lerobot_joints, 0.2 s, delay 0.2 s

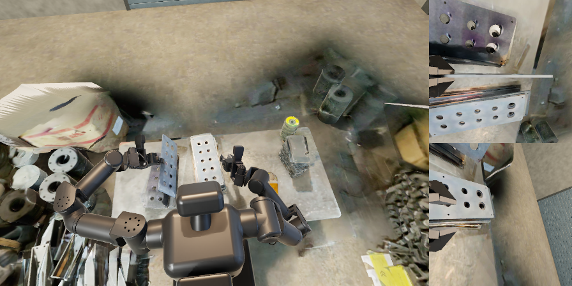R joints 4 -33 11 -137 -76 42 -49, 430 -140 192, 81 24 -54, 9 -95 -28, 33. L joints -76 71 -83 -106 141 43 34, 440 213 190, 28 -46 -84, -3 -88 47, 4. Camera -185 -43 1363, 52 -3 -85, -10 -99 -2
{"right_j1.pos": 3.9, "right_j2.pos": -33.4, "right_j3.pos": 11.2, "right_j4.pos": -136.7, "right_j5.pos": -76.0, "right_j6.pos": 42.4, "right_j7.pos": -48.7, "right_grip.pos": 31, "left_j1.pos": -76.3, "left_j2.pos": 71.5, "left_j3.pos": -83.3, "left_j4.pos": -105.8, "left_j5.pos": 141.0, "left_j6.pos": 43.0, "left_j7.pos": 33.6, "left_grip.pos": 4}

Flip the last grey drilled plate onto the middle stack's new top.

{"right_j1.pos": -6.6, "right_j2.pos": -25.6, "right_j3.pos": 27.5, "right_j4.pos": -140.1, "right_j5.pos": -68.0, "right_j6.pos": 52.6, "right_j7.pos": -68.8, "right_grip.pos": 32, "left_j1.pos": -77.0, "left_j2.pos": 53.6, "left_j3.pos": -81.3, "left_j4.pos": -113.0, "left_j5.pos": 148.0, "left_j6.pos": 21.3, "left_j7.pos": 62.6, "left_grip.pos": 0}
